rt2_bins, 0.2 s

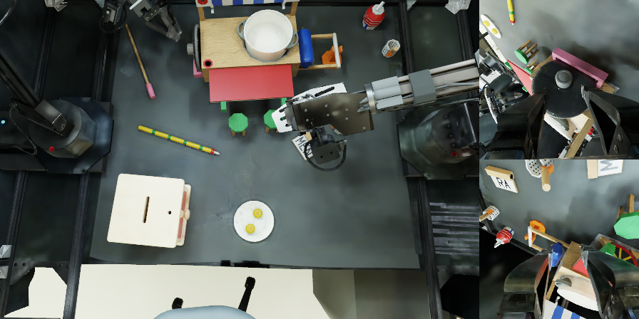R 53 -124 147, 45 -25 -86, -27 87 -40, 33. L 235 196 127, -52 -54 -66, 77 5 -64, 39. Camera -239 26 818, 22 1 -97, 2 -100 -1

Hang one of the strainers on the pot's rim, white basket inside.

0 114 115 119 125 117 123 114 128 128 128 128 128 128 86
